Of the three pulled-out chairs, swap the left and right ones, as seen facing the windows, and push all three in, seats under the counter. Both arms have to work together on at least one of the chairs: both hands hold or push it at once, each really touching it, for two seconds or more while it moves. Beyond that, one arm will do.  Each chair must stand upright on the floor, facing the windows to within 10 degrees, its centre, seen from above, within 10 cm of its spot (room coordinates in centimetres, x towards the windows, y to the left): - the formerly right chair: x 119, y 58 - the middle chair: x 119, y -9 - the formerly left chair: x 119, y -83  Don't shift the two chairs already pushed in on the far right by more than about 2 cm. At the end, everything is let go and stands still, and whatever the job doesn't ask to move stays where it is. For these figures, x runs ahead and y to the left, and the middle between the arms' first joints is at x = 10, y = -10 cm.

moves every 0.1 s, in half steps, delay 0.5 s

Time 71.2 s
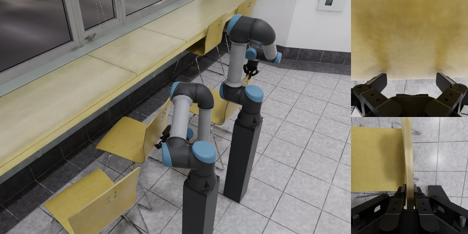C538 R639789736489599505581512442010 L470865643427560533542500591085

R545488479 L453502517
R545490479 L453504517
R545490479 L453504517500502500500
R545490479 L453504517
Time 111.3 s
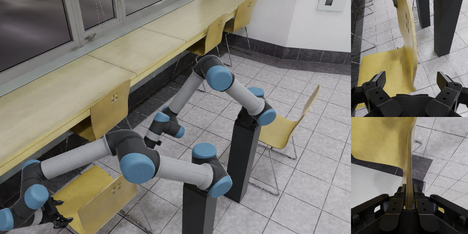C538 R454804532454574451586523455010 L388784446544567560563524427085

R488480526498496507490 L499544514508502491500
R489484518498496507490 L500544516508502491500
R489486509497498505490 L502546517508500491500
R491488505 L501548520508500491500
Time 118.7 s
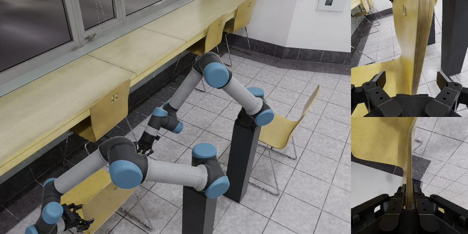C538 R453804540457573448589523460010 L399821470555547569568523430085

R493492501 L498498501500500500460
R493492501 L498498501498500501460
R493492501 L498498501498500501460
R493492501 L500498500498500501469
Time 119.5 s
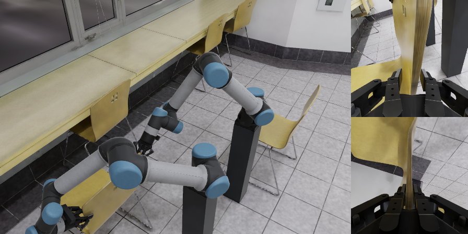C538 R453804540457573448589523460010 L399821470555547569568523430024

R493492501
R494492500
R494492500
R494492500
R494492500
R494492500
R494492500
R494492500
R494492500
R494492500
R494492500
R494492500
R494492500
R494492500
R494492500
R494492500
R494492500
R485484505502500506490 L492490507503502503490
R479476510504500507490 L485482510504502505490
R471468515506500510490 L478474517507502508490
R468464518505500512490 L473470518505500509490
R478468524504500510490 L487472525505500509490
R491472529502498509490 L501478528504498507490
R503476534502498506490 L512482532
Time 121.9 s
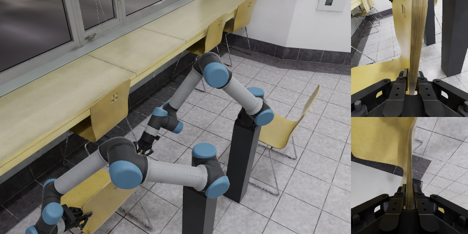C538 R452804541457573448588524460010 L399821470555547569568523430011

R513480536502496506490 L523488536
R520482538501496504490 L527490537501498502490
R523484538501496504490 L530492538
R523486538 L531492539501496502490
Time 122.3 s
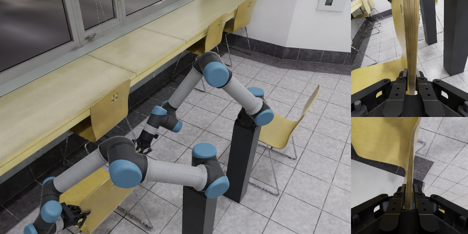C538 R450802543455573449588527460011 L397819471554547570567526430011

R522486537 L529492536
R522486537498496504490 L529492536
R522486537 L529494536
R524486537498496504490 L528494539501496502490
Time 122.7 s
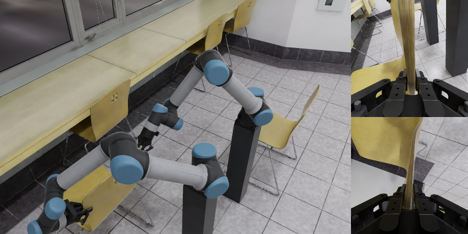C538 R451801547454573450588528461012 L400818475553547570567527431011

R524486537 L530494540
R526486539 L531494539
R526486539500496503490 L531494539
R526486539 L531494539
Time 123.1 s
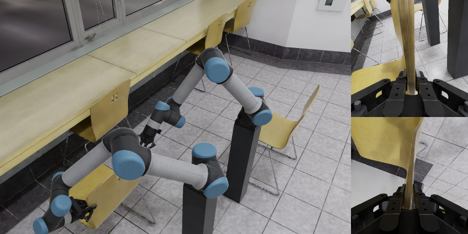C538 R454801552455573449588528462012 L404818479552547571568528432012

R523486536500496503490 L529494536501496502490
R523488536500496503490 L529494536
R523488536500496503490 L529496536
R524488537500496503490 L530496538
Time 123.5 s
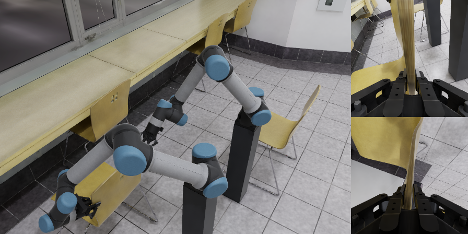C538 R458801556455573448589528463012 L408818483551547572569528433012

R524488537500496503490 L530496538501496502490
R526488539500496503490 L531496539
R526488539498496504490 L531494539
R526490539498496504490 L531494539
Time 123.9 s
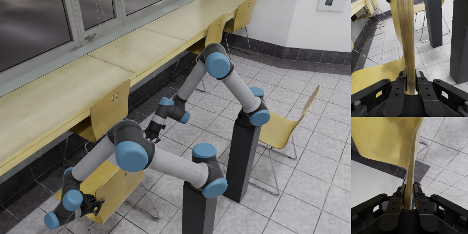C538 R461801561456573448589528464012 L412818487550547572569528434012

R523490536 L529494536501496502490
R523490536 L529496536
R523488536501496504490 L529496536
R524488537 L528496539
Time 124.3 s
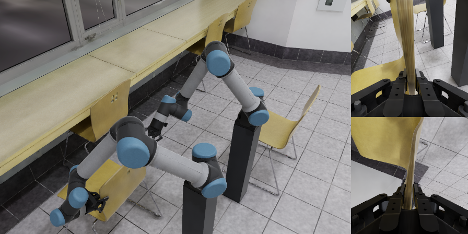C538 R464800566457573447589528465012 L416818491550547573570528434012

R524488537 L528496539501496502490
R526490539500496503490 L531496539
R526490539 L531496539
R526490539 L531496539
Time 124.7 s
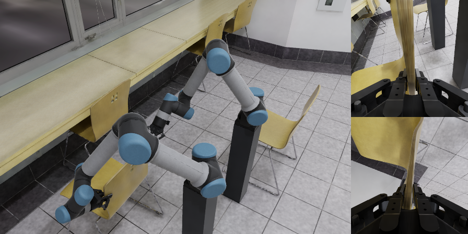C538 R467800570457573447590528466012 L421818495549547574571528435012

R526490536500496503490 L529496536501496502490
R525490534 L529496536
R526490536500496503490 L529496536
R524490537 L530496538
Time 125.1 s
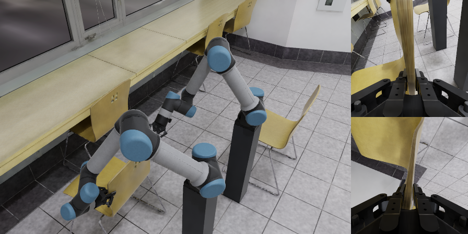C538 R471800575457573447590529467012 L425818499548547574572528436012

R524490537500496503490 L530496538500496503490
R526490539 L531496539
R526492539500494503490 L531496539
R526492539 L531496539
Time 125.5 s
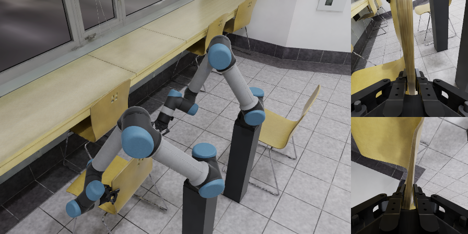C538 R474800580458573446590529468012 L429818503547547575573528437012

R523492536 L527496537501496502490
R523492536 L527496537
R523492536 L527496537
R526492536500496503490 L528496539
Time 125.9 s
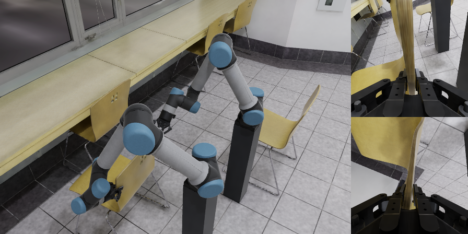C538 R477800584458573446591529469012 L433818508546547575573528438012

R526492536 L530498538
R527492537 L531498539501496502490
R526492539498496501490 L531498539
R526492539 L531496539
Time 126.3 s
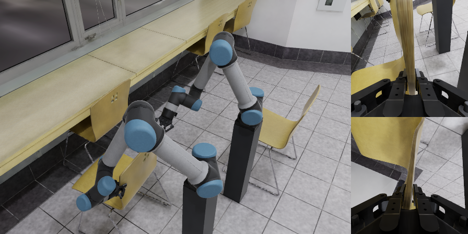C538 R480800589459573445591529471012 L437818512545548576574527439012

R523492536 L529496536
R523492536500496503490 L527496537
R523492536 L527498537501496502490
R524492537 L528498539
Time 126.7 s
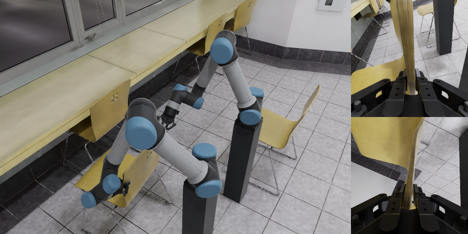C538 R484800593460573445591529472012 L441818516545547576575527439012

R527492537500496503490 L528498539
R527492537 L528498539
R526492539 L530496540
R526492539 L530496540501496502490
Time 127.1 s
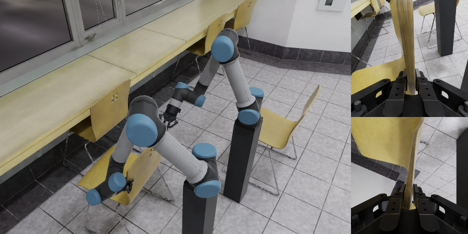C538 R487800598460573444592529472012 L445817520544547576575527440012

R523492536500496503490 L527496537
R523492536 L527498537
R523492536 L527498537
R524492537 L527498540
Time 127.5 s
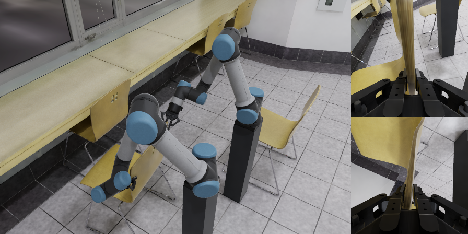C538 R490800603461573444592529474012 L449818524543547577576527441012

R526492539 L527498540
R526492539 L527496540
R526492539 L528496542
R526492539500498503490 L530496540501498502490
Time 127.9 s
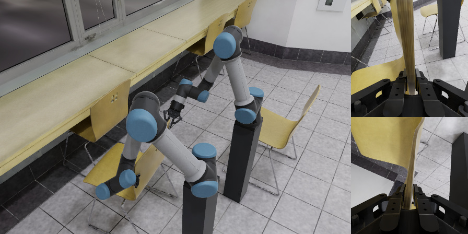C538 R493800607462573443592529475012 L453817528542548577577527442012

R523492536 L527498537
R524492537 L526498539
R524492537 L526498539
R524492537 L525498541
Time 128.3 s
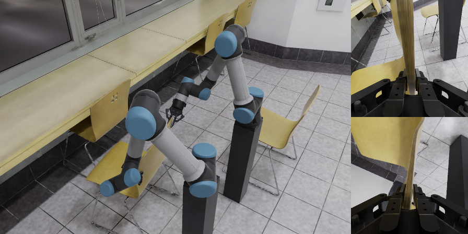C538 R497800612462573443592529475012 L457817533542548577577527442012

R526492539 L525498541
R526494539 L527498543
R527494540500498503490 L527500543
R527494540 L528500542
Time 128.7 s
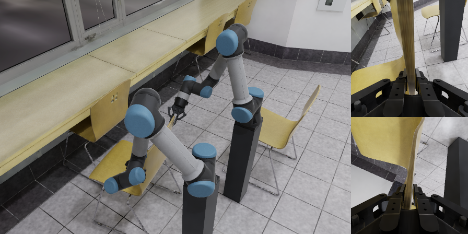C538 R500800616462573443593529476012 L460817537541548578577527442012

R524494537 L527500540
R524494537 L527500540
R526494539 L527500540
R524494540 L527500543
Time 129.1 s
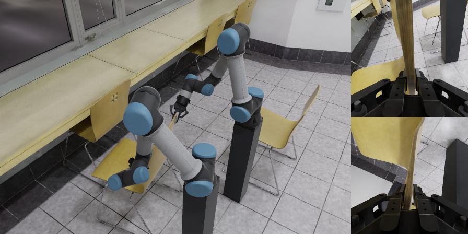C538 R503799621462573443593529476013 L464817542541548578577527443012

R525494541 L527500543
R525494541 L527500543
R525494541 L527500543
R525494541 L527500543
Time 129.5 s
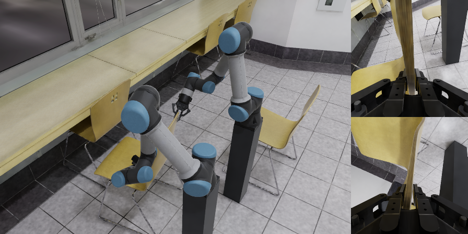C538 R506799626463573442593529476013 L467817546541548578577527443012

R526496539 L527500540
R526496539 L527500540
R524496540 L527500540
R524496540 L528500542
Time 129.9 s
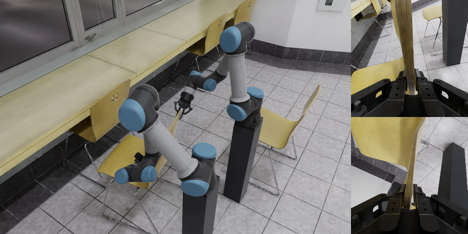C538 R510799630463573442593529476013 L470817551541548578577527443012

R525494541 L528500542
R525494541 L530500543
R525494541 L530500543
R525496541 L530500543
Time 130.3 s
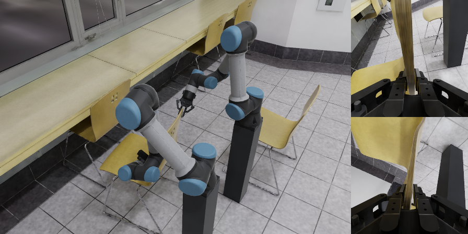C538 R513799635463573442593529476013 L474817556541548578577527443012

R524496540 L527500540
R524494540 L527500540
R524494540 L527500540
R523494541 L528500542
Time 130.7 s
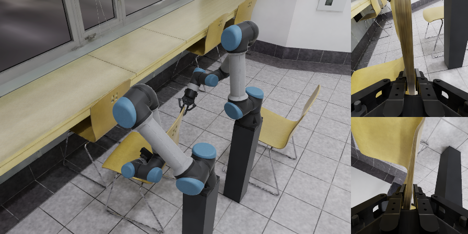C538 R516799640463573442593529476013 L477817561541548578577527443012

R524494543 L530500543
R524494543 L530500543
R524494543 L530500543
R524496543 L530500543
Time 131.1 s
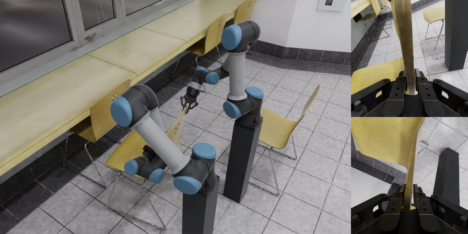C538 R520799645463573442593529476013 L480817566541548578577527443012

R521496540 L528500539
R521496540 L528500539
R521496540 L528500539
R523494541 L528500542
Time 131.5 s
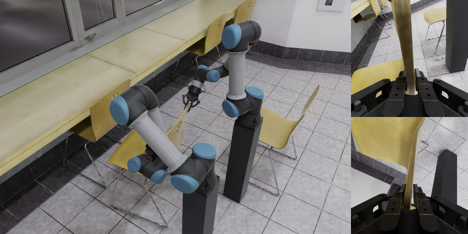C538 R523799649463573442593529476013 L483817570540548578577527443012

R524494543 L530500543
R524494543 L530500543
R524496543 L530500543
R524496543 L530500543
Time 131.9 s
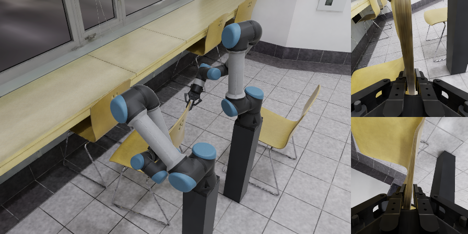C538 R526799654463573442593529476013 L487817575541548578578527443012

R524496540 L527500540
R524496540 L527500540
R524496540 L527500540
R525496541 L528500542
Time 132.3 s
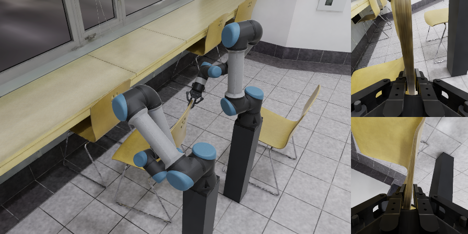C538 R529799659463573442593529477013 L490817580541548578578527443012

R524496543 L527500543
R524496543 L528502544
R524498543 L528502544
R524498543 L530502543
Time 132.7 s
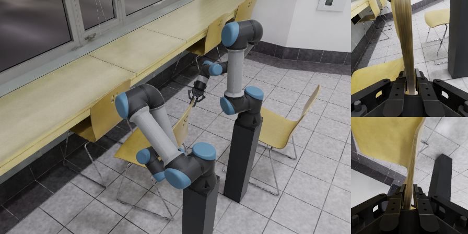C538 R533799664462573442593529477013 L493817585541548578578527443012

R524498540 L527502540
R524498540 L527502540
R524498540 L527502540
R524498540 L528502542
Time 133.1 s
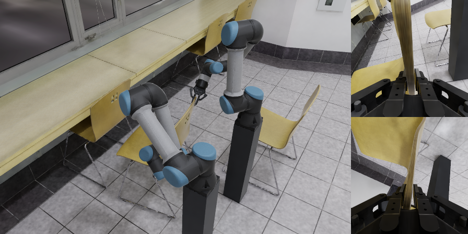C538 R536799669462573442593529477013 L496817590541548578578527443012

R525498541 L528502542
R525496541 L528502542
R525496541 L530500543
R527496543 L530500543
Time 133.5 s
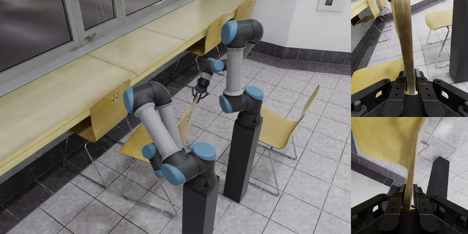C538 R539799673462573442593530477013 L500817594541548578578527443012

R524498540 L527502540
R524498540 L527502540
R524498540 L527502540
R524498540 L528502542
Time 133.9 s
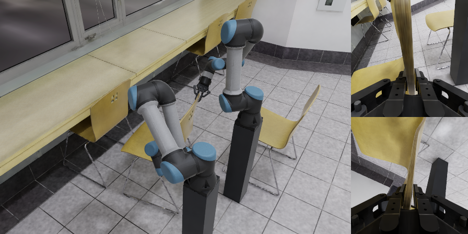C538 R542799678462573443593530477013 L503817599541548578578527443012

R525498541 L528502542
R525498541 L528502542
R525498541 L528502542
R527498540 L528502542
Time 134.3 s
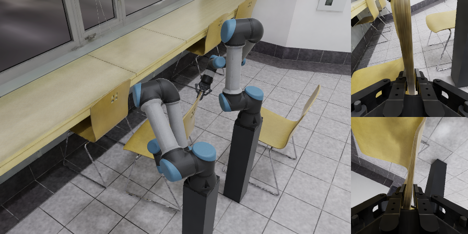C538 R545799683462573443593530477013 L506816604541548578577527443012

R526498539 L527500540
R526496539 L527500540
R525496541 L528500542
R525496541 L527500543
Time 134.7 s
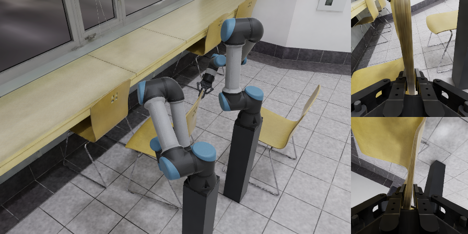C538 R549799688462573443593530477013 L509817609541548578577527443012

R527498543 L528500544
R527498543 L528498544
R527498543 L528498544
R527498543 L528498544
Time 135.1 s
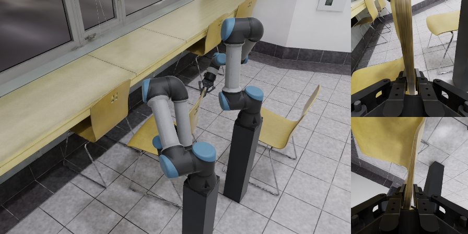C538 R552799692462573442593530477013 L513817613541548578577527443012

R524496540 L525498541
R524496540 L525498541
R524496540 L525498541
R525498541 L527498543
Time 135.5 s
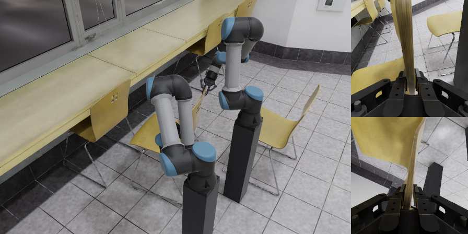C538 R555799697462573442593530477013 L516817618541548578577527443012

R525498541 L528498544
R527498543 L530498543
R527498543 L530498543
R527498543 L530498543
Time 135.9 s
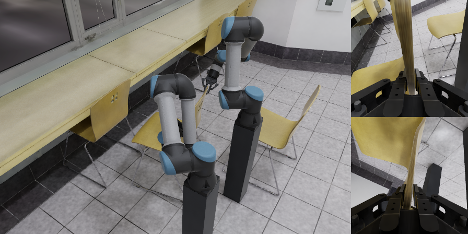C538 R558799702462573442593530477013 L519817623541548578577527443012

R527496540 L527498543
R527496540 L527498543
R527496540 L527498543
R525498541 L527498543
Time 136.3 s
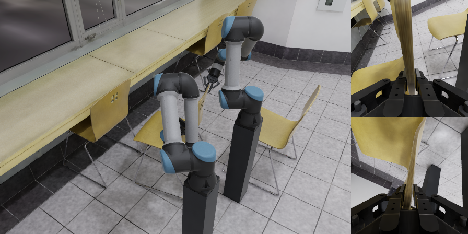C538 R562799707462573442593530477013 L522817628541548578577527443012

R525498541 L528498544
R527498543 L528498544
R527498543 L528498544
R528496542 L528498544
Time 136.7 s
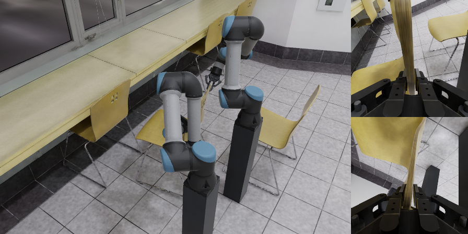C538 R565799712462573442593530477013 L526817633541548578577527443012

R527496540 L527498543
R527496540 L527498543
R527496540 L527498543
R527498540 L527498543
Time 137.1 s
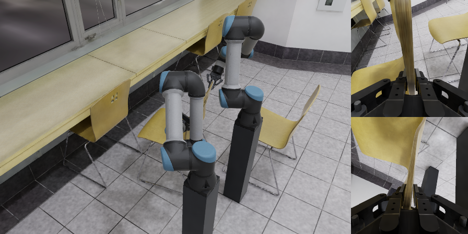C538 R568799717462573442593530477013 L529817637541548578577527443012

R527498540 L527498543
R528498542 L525498544
R528496542 L527498546
R528496542 L527498546
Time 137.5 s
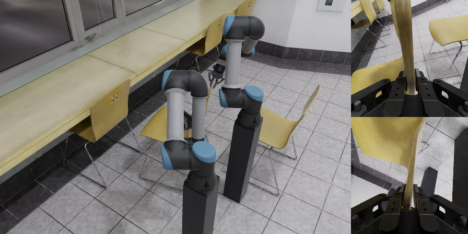C538 R571799721462573442593530477013 L532817642541548578577527443012

R527496540 L524498543
R527496540 L524498543
R527496540498502501490 L522498544
R528496539 L522498544
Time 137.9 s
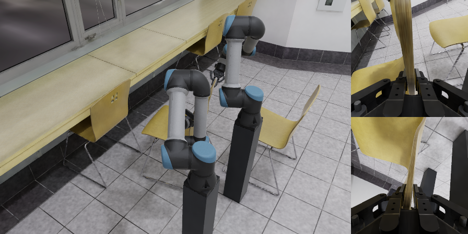C538 R575799726462572442593530477013 L535817647541548578577527443012

R530496540 L522498547501502502490
R530496540498504501490 L522498547
R530496540 L522498547
R530496540 L522498547501504502490
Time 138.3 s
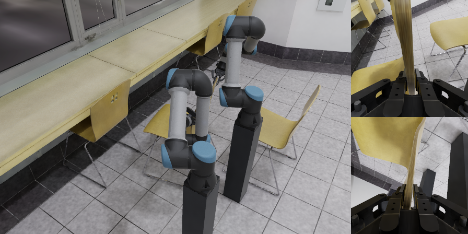C538 R578799731462572442593530477013 L538817652541548578577527443012

R528496539 L521498545
R528496539500504500490 L519498547
R528496539 L517498547503504500490
R528496539500506500490 L516498549
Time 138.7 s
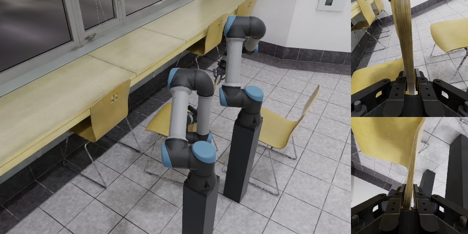C538 R581799736462572442592530476013 L541817657541548577577527442012

R530496540 L516498549503506500490
R530498540 L515498551503506500490
R530498540498506501490 L515498551501506502490
R530498540 L516500549501506502490
